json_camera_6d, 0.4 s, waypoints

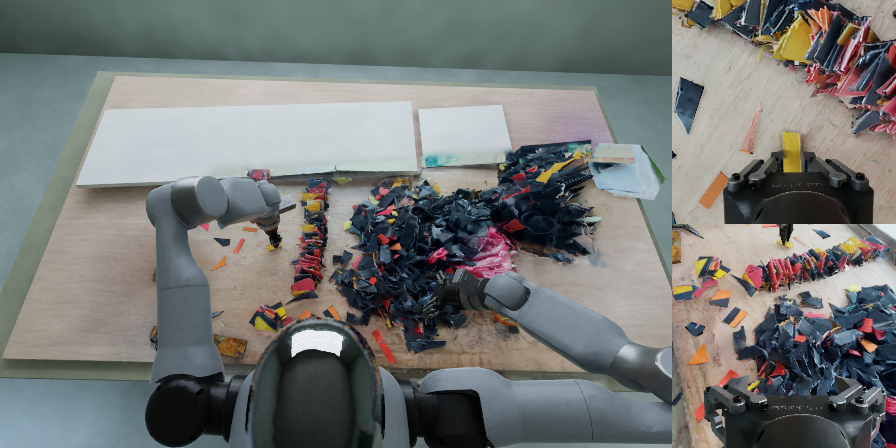R 229 200 1098, -53 13 84, 45 -79 41, 101. L -211 69 1320, -2 46 89, 47 79 -40, 21. Camera 1230, 2 -46 -89
{"right": {"position": [0.229, 0.200, 1.098], "rotation": [-0.720, -0.594, -0.360, 0.452, -0.794, 0.407], "gripper": 0.101}, "left": {"position": [-0.211, 0.069, 1.320], "rotation": [0.882, -0.408, 0.234, 0.470, 0.788, -0.397], "gripper": 0.021}}

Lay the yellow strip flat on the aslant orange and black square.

{"right": {"position": [0.229, 0.200, 1.098], "rotation": [-0.718, -0.595, -0.360, 0.453, -0.793, 0.407], "gripper": 0.101}, "left": {"position": [-0.206, 0.146, 1.248], "rotation": [0.881, -0.412, 0.234, 0.473, 0.788, -0.395], "gripper": 0.000}}
